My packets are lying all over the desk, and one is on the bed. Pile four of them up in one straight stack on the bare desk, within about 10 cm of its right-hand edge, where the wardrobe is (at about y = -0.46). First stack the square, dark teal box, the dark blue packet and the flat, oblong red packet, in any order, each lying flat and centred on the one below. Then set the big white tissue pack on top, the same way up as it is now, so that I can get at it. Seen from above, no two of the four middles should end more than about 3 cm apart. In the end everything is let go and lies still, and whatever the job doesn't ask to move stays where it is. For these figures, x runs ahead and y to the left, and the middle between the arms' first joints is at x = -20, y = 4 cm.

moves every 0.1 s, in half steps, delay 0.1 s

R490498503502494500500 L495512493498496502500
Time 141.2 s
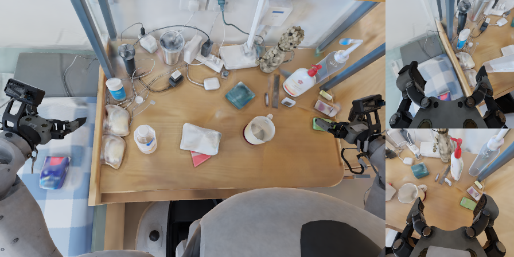C574 R630660311475559576595501531121e624646190 L434658304529560575594498465121e458639193

R477496508504488502500 L489522487496494502500
R448496517508480503500 L475546465490486503495e504486464
R425496525508476503500 L461566448483480504495e505480452
R399502530502484502500 L451584423477480506494
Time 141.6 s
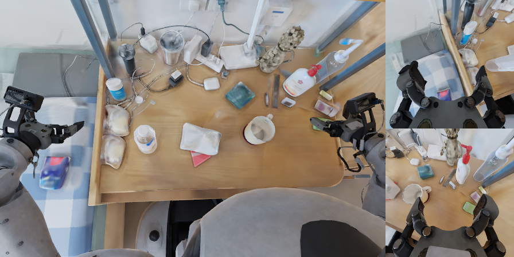C574 R621659313464556575590500543121e624647193 L429666298520565573597498474117e460638188

R384506535498492498500 L444588414478480504500
R372516536488502497500 L443586404480482502500e511474447
R374528538480512494500 L450580399484484502500e506466442
R375540544479506492500 L460574398488488503500
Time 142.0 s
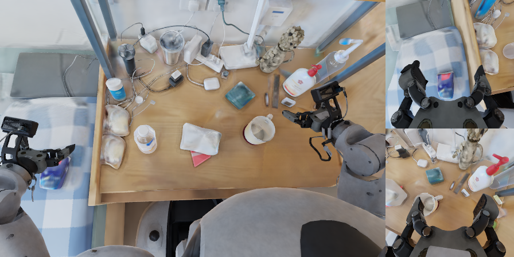C574 R599665320471565571592499539121e618651203 L418683280510575565599498487115e463635179

R383554549475498491500 L471564407492492501500
R402570555475484491500 L482544436496494500500e498468462
R414576560479470492500 L490528459e481462464
R440576554483464490500 L498516476
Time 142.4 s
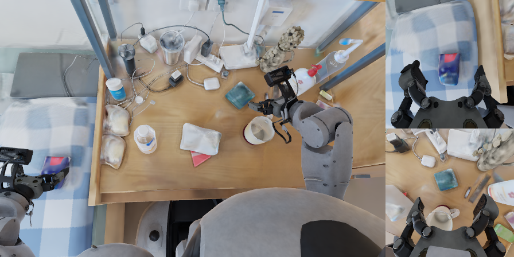C574 R579680330470578555588500548121e611654220 L414692267507576564600499491115e464630172

R453568550487460491500 L499508488
R476548538491472491500e525488571 Le475474485
R487528525494482495500e523490549 Le470468483
R497512512498490498500 L503504494
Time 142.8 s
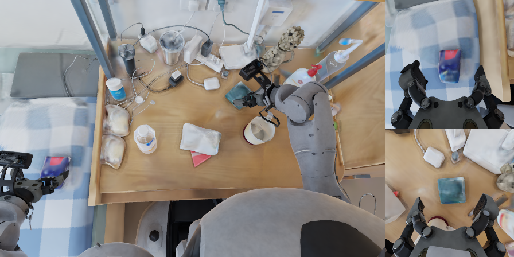C574 R571690337463583541575501566121e613653234 L414693266507577563600499491115e461626169

R502504504
hold
hold
hold
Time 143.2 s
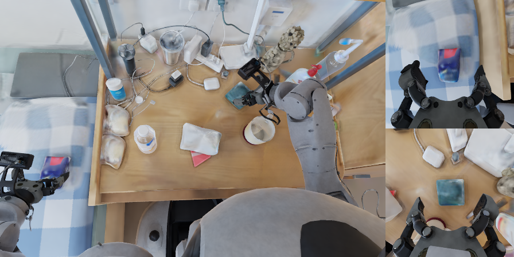C574 R572691338463584541574501567121e614653236 L414693266507577563600499491115e460624168

hold
hold
hold
hold
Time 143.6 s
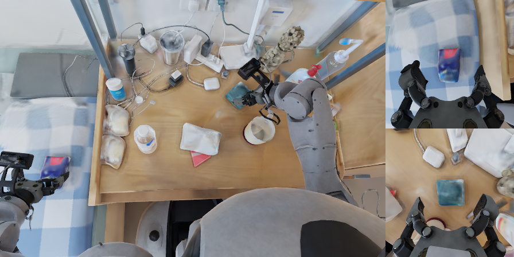C574 R572691338463584541574501567121e614652237 L414693265507577563600499491115e460624169

R498508502 L500508504
R496516504 L499516506
R493536507 L499532512
R491550511 L498544516502502500500e472498515
R491548507500500498500 L501544514e469492513
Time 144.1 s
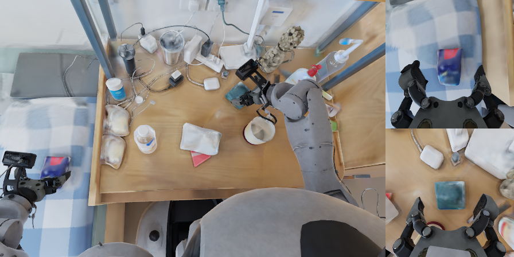C574 R570697340463583541574501567121e614652237 L414699268507576565600498491115e459625170

R494540503 L502542504
R494526501 L502528502
R498516500 L499512506
R498506502500500500460 L499502506500502500460e486492503
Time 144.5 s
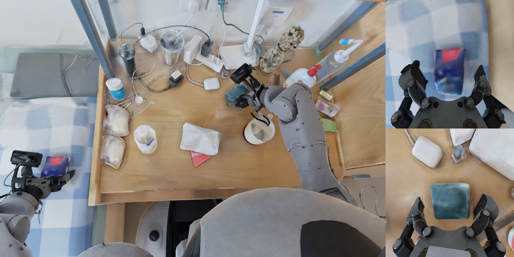C574 R569703340463583541574500567121e613652237 L414705268508577564600498490115e455625172

R500502500500500500460 L500500504500502500460e486490501
R500500500500500500460 L500500500500502500460
R500500500500500500464 L500502498500500500461
R500500500500500500473 L500502498500500500472
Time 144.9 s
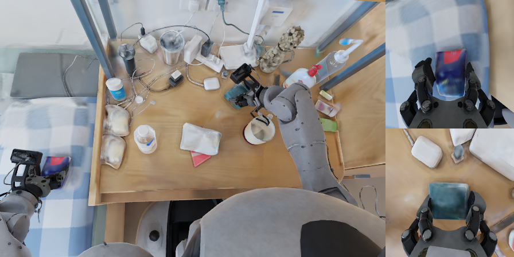C574 R569703340463583541574500567082e613652238 L414705269508576564599498490068e454624172

R500500500500500500473 L500500498500500500476
R500500500500500500473 L500500498500500500476
L500502500500500500476
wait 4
R500490500 L500490500
R500480500 L500480498
R504448496504498502490 L514458497500504500490
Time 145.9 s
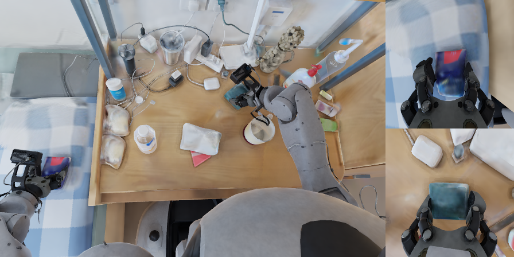C574 R569702340463584540574500567082e614652237 L414704268508577563599498490068e454622171

R511422493505494507490 L526438499502510500490
R530400485511486511490 L559432492502522500490e492446461
R545390476517480514490 L584436484500530502490e492436457
R568398465517484514490 L611444479500538502490
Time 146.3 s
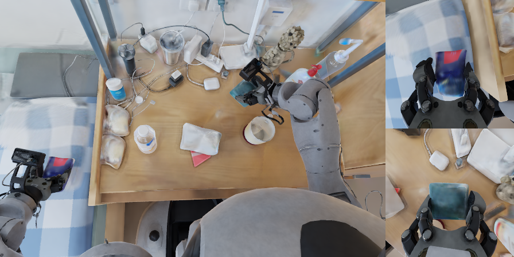C574 R572682336452577541566501575082e620652233 L425692266517577562597498476068e454615165

R581410452515490514490 L625448476502542500490
R600442440511506509490e599482417 L631456479504540498490
R611468431508518505490e593474393 L632462483506538497490e490440477
R619506419500528496490 L638470486509538495490e481442484
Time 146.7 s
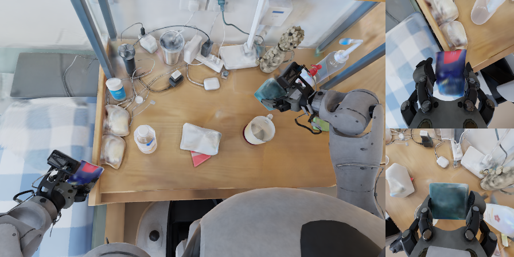C574 R590668325446568549567500574081e632650219 L451683263534575557587499450068e455606159

R617524419496538496490 L641480480507540493490
R613542417492542495490 L642484488509536491490
R611552419491546493490 L641486494511534491490e473486509
R606562422486548495490 L645490498511532489490e459494524
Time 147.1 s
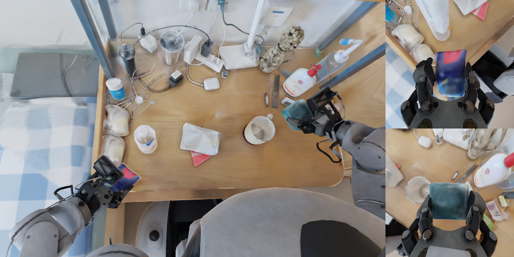C574 R614675310465572560586499551081e633645196 L479680260551570551571500429068e452602158

R602564424484550496490 L647498494507534489490
R606564426484548496490 L646502502507532487490
R606562428484546496490 L644502510509532489490
R601554436484538498490 L642506512507532491490e480578564
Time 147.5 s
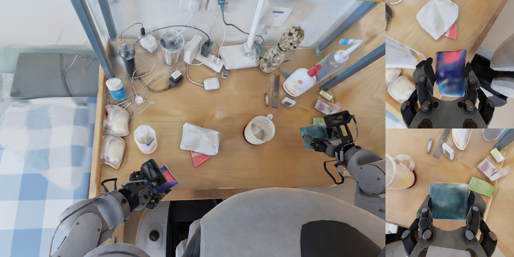C574 R636688296489579560598500519081e625641182 L508682259566564540552499415068e447609166

R590544445488530501490 L641510516505532492490e491588575
R566528462492520499490 L639512516504534496490
R543516474494512499490 L641510520502534498490
R519504490498506500490 L640510524502534502490
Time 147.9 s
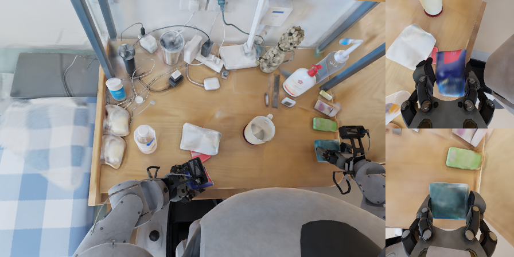C574 R650694288497583556600500504081e622640178 L536687261574563523530499405068e450627182

R508502497 L640510528502536504490e556596622
L640508528501538510490e564586643
L638510528502542516490
L630502527502540516490
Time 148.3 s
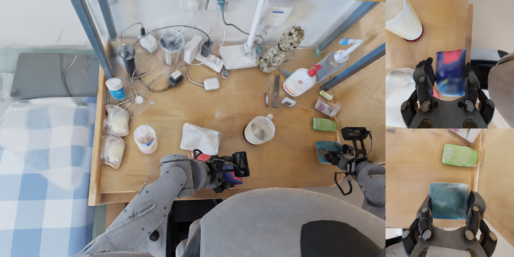C574 R651694287498583555600500503081e622640178 L563691265571570501503499400068e464644205

L614502525502534516490e587526635
L578500520503522510490e545506609
L545500514505516507490
L519500508502508504490
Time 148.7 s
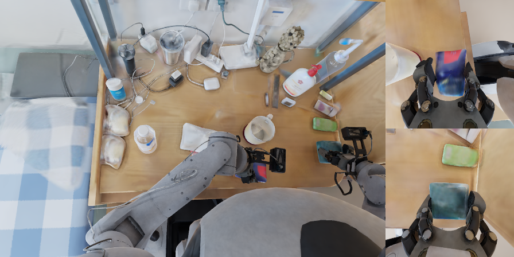C574 R651694287498583556600500503081e622640178 L580692268564576490485500401068e477649225

L510496503
Le493498509
Le491498507
L498496502
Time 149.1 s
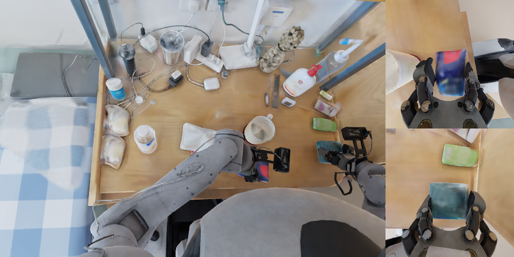C574 R651694287498583556600500503081e622640178 L581692268563577489484499401068e478649228

L500496502
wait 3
R500506500 L500504500
R500512500 L500512500
R498524498 L500526498e480494518
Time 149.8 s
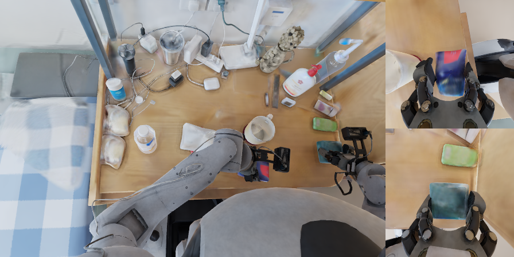C574 R651695287499583556600500502081e622640178 L581692269564576490484500401068e477648229

R496534500 L498538496e476492524
R496534500 L494536497
R496526502 L496530500502500500490
R498516502 L500518500
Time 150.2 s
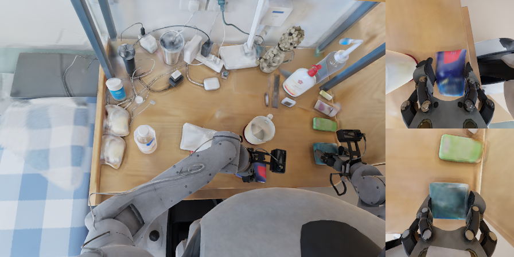C574 R651701287499583555600500502081e622640178 L581698268565576490484500401068e475648232

R498508502 L498514498e488494519
R498502502500498500527 L498508498500500502526e488494519
R496500504500498500527 L496506500502502502526
R498500504500500500521 L498502500500500500521
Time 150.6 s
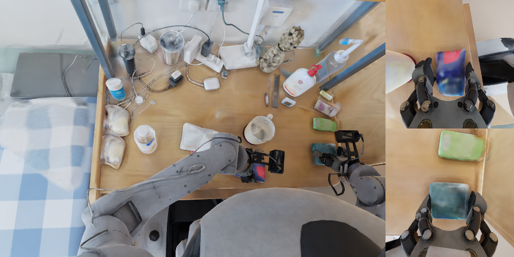C574 R651703287499583555600500503101e622640179 L581700268564576490484500401088e473647233

R498500504500500500505 L498502500500500500505
hold
hold
hold
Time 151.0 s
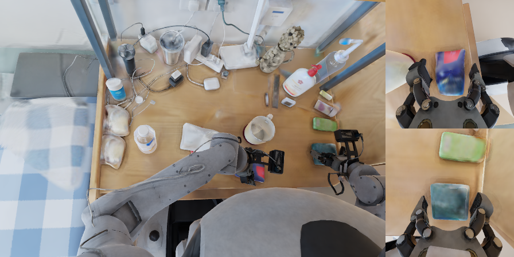C574 R651702287499583555600500503106e622640179 L581700268564576490484500401092e473647234

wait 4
R500486496 L496488500
R499474494 L494474499
R489458491500490500500 L478446504498504498506
R477450486500480500500 L461426506498510496506
R457460486500462498500 L433420526502516500515e439466550
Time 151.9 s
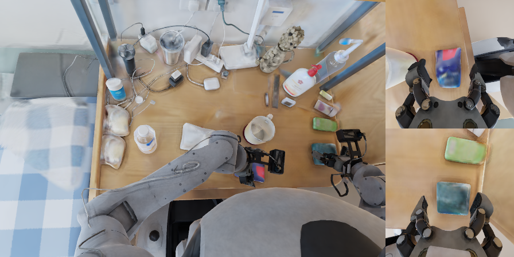C574 R648695286494583555599501510106e624638177 L576691268565575486480499402097e468644237

R437476484500446498500 L416420536505520507512e429450571
R418492478498438500500 L398444560512520523517
R404500474498436500500 L395462570515518536511
R389504463500436500500 L394478580514508538509
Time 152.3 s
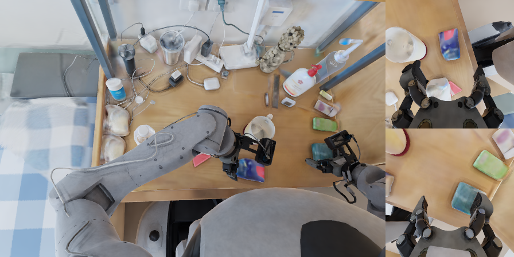C574 R631692282472584547586500551106e632633174 L556679277550585481467499406117e457635248

R382506454500438500500e559458492 L394490580515500534500e452426562
R374504449500444502500e565456496 L401502569510492523500e442432534
R371504443500444500500 L406506559505486513500
R366498451500444502500 L434506534502486504500
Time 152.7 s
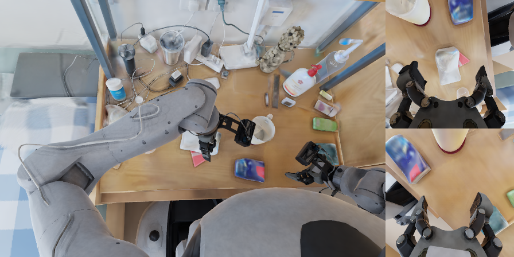C574 R606693272455583533558499581106e643628176 L536679291536593489471500404120e448623257

R365492463500446502500e565502559 L458504520500490498500
R381486486500448500500e575514592 L483502504e475468506
R396484494500448498500 L494502501e482464518
R431484511502464500500 L496500502
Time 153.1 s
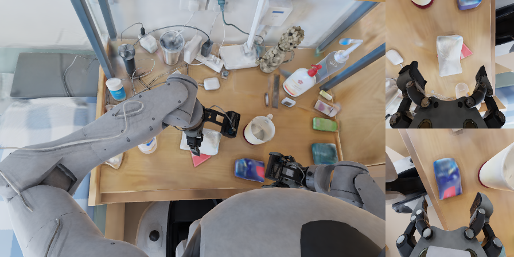C574 R581692267447584513525501597106e652629187 L531679293537592490476500403120e443619256

R456488514502478500500e534510578
R483494510502490500500e531496549
R498498502502494498500 Le497490508
Le497490508
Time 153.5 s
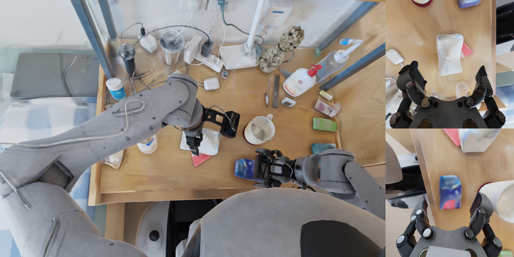C574 R576690269445583508515500599106e656632198 L531679293537592491476500403120e442617257

hold
hold
hold
R498508500 L502508500
R496518500 L502514500
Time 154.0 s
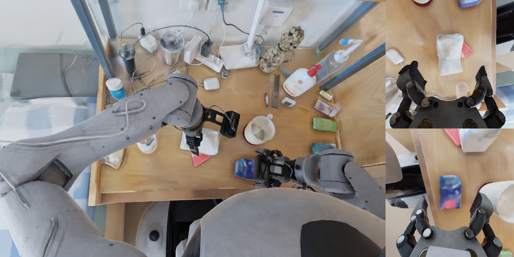C574 R576691269446584509515500599106e656632199 L531680293537593491476500403120e442617257

R490536499e508498517 L506534499
R488550499e510500523 L509550495
R494552495 L509556491e514512503
R494544497 L509556491e514508505
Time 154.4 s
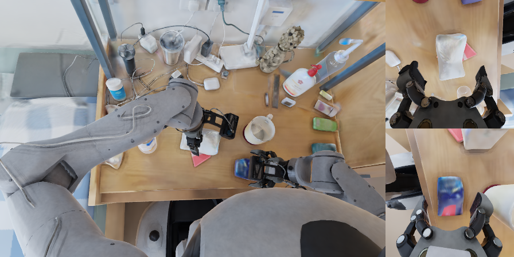C574 R574699269446584509515499599106e657633201 L533688293537592491476500403120e444619257

R494526499 L505548494498500502500
R496514500e512494519 L504536496
R498506500e520488522 L504524496
R504504498 L502514496
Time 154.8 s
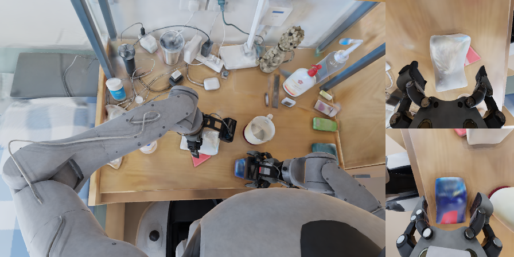C574 R573703269446583509515500599106e657633203 L533695293536593491476500403120e445620257

R502500498500500500460 L500508498498502500460e499490510
R498500500500500502460 L500504498498502500460e499488510
R498500500498500502460 L500500502500500500460
R500502498498500500469 L500500502500498500470
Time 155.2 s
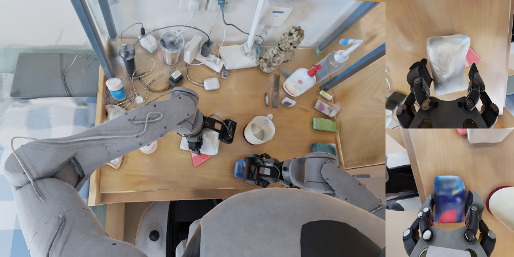C574 R573703269445583508515500599070e658632204 L534696292537592490475499403083e446620258

R502502500500500500475 L500502500500498500477
R502502500500500500475 L500500500500500500480
R500502500500500500475 L498500500500500500480
R500500498 L498500500500500500481
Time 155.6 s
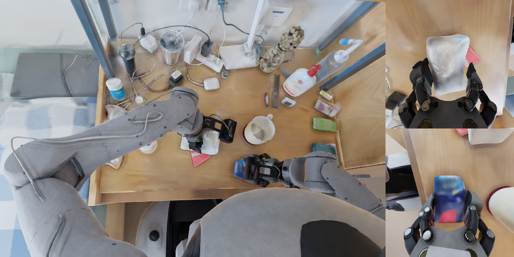C574 R573703269445583508515500599069e658632204 L534696292537592490475499403080e446620258

hold
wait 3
R500490500 L500494500
R500480500 L500488500
R514464503500504500490 L506476499
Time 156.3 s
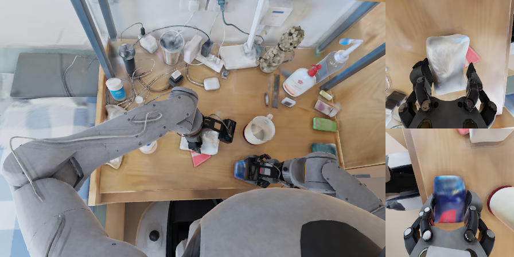C574 R574702268445583508515501599069e660630203 L533696292536593490476499403080e445619258

R530452505502508500490 L512466497500502498490
R567462509502520498490e552430483 L527464487501504494490e499484514
R596476509500532498490e555408471 L540468480499504492490e503488512
R622492510498544496490 L558478462499506490490
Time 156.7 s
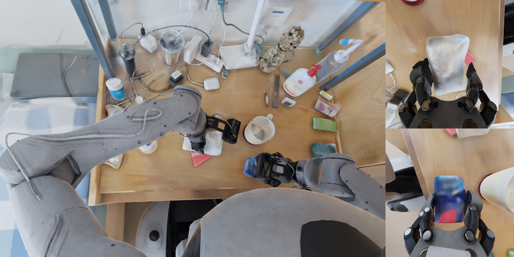C574 R586694271447583517530500595069e665621199 L537690290538592488474498403080e446618260

R630498511496554496490 L573488453499504490490
R627498513495562493490 L584494440498504496490
R619492518496566496490 L589496436
R612486525498568500490 L597494437500500500490
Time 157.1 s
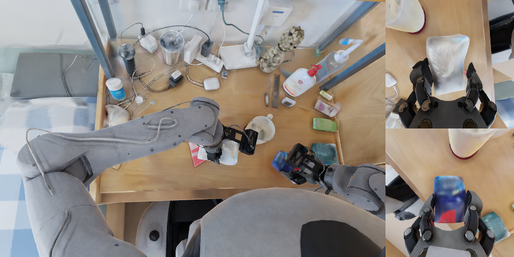C574 R611693275461585535567500574069e666609187 L552688280541591488473499404080e454622262

R610484529498568500490 L596494441502496504490
R611480535500568500490 L597496449502492504490
R613476539504568500490e447536463 L599500458500490504490e594536503
R607474541508562501490e452542475 L581506470500492504490
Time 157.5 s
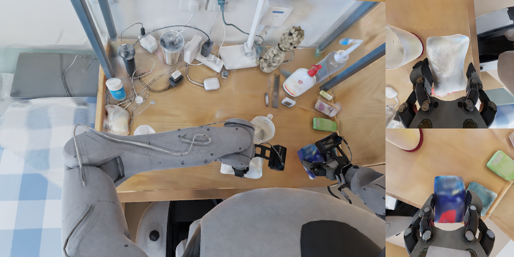C574 R635690281483586548594500533069e658611176 L571688271537592492480500402079e469628264

R596474542510556503490 L571506477500494500490
R569480531506538503490 L545506488500494500490
R544486522506522501490 L531504491
R519492514504510500490 L516502498e515492510
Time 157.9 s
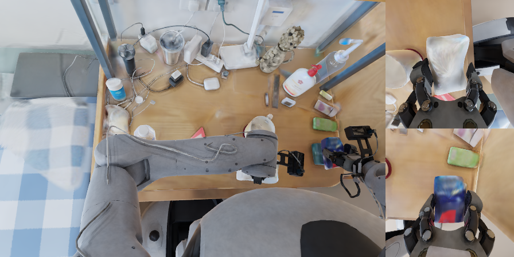C574 R650687286497584554600500505069e652617174 L581690268537593493484499401079e479631264

R505494507 L508500499e505492511
R499494506 L504498502
R499496506 L504496500
R500496504 L504496500
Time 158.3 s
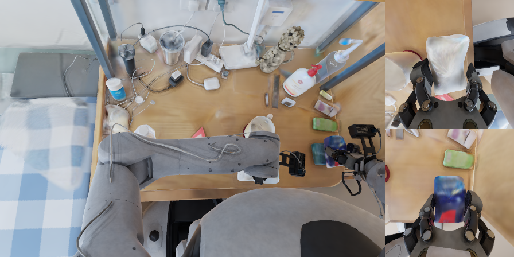C574 R651687287498584555600500503069e652618174 L582690267537593493484499401079e481631265

R500496504 L504496500
L504498500
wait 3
R500506500 L500506500
R500512500 L500512498
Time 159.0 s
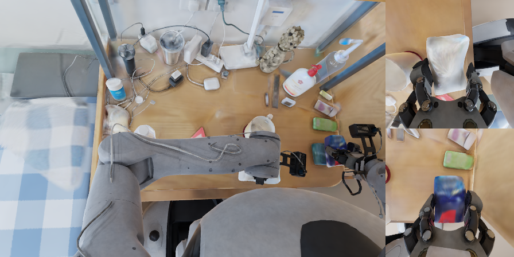C574 R651687287498583555600501503069e652618175 L582690267537593493484499401079e481631265

R500526498 L498524496500498500490
R498536498 L499534494
R498534498 L497534494e502500500
R498528498 L496530496e502498502
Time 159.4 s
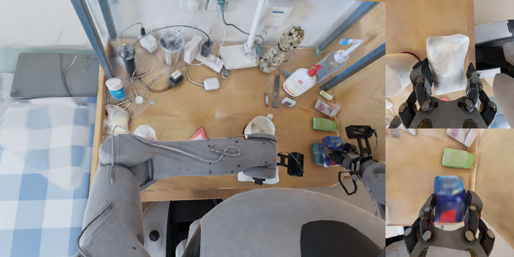C574 R651692287498583555600501503069e652619175 L583695267538592494485499401079e481632264

R498518500 L496520498
R498512500 L498510500
R498504500500498498528 L500504498500500502535
R500502498500498498528 L500504498500500502535
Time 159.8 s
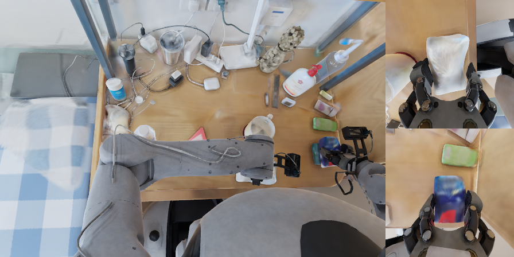C574 R651694287498583555600500503074e652620176 L582697267537593494485499401086e481632265

R498502498500500500521 L498502498500500500526
R498504498500500500505 L496504500500500500508
L498504498
L498502498
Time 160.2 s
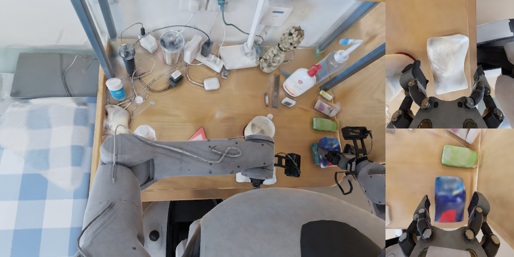C574 R651694288498583556600500503095e651620176 L582697267537593494485499401112e481631265

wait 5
R500486498 L498486500
R498472496 L498470500
R489446511 L484444502500500496500
R480428522498500500500 L470426503501498490500
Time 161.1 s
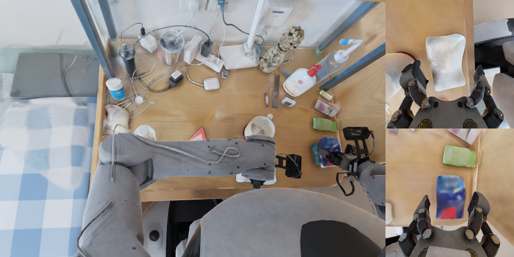C574 R650690287498584555600500503095e653619177 L581692266538592493484499401112e475630264

R458418554498496500500 L436436502498496478500
R442418581 L410452495495494467500
R417428590502490498506 L378478490495488465500
R403438589500484500506 L365490485498484462500
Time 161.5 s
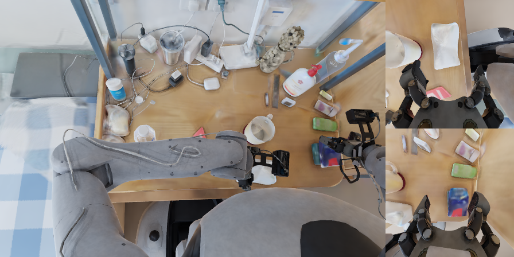C574 R639676299498585552600500503097e659622190 L565681265558581494489500401112e452624255

R388452579502478500507 L355496482497478468500
R380460571504476498500e527514629 L355494480496472476500e369402360
R372474552504474498500e504522619 L357490480498468480500e400384370
R369478545506474499500 L355490480500466484500
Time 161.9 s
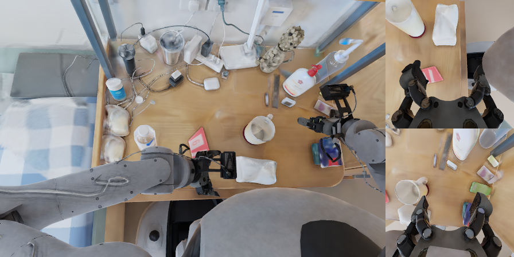C574 R615670311490585551598500519104e664626213 L536679262575566506508500400112e424605231

R364490531506472501500 L355488482501462490500
R357496524506472503500 L355488482500460496500
R356504512504472502505 L357488480498458500500
R355508504504474504505e438538574 L357488484496454504500
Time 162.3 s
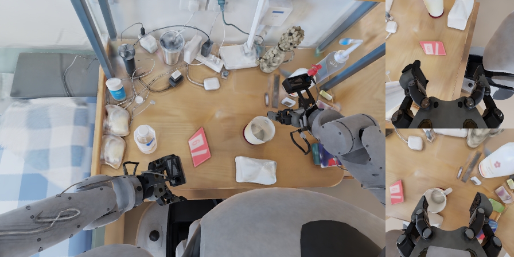C574 R588670315481584551593499537105e656635231 L507675260574560530537501407112e416578216

R356518494502476504500e435532564 L358490492493450507500
R360524488502476502500 L358492498491448511500
R362530476500480502500 L373496503489454511500e520424504
R366536469498484500500 L387498509489458513500e517440508
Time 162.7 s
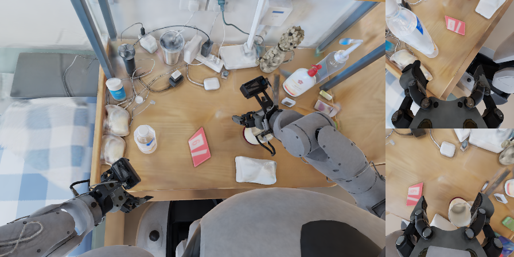C574 R560676313472583548586499551108e642642241 L479673260556566551568499427112e418558212

R374546453496494500500 L421500508491472509500
R383552444494502499500 L451500507495482506500
R404554434490508497500e418526500 L477500506498492504500
R422554434488514497500 L492500503
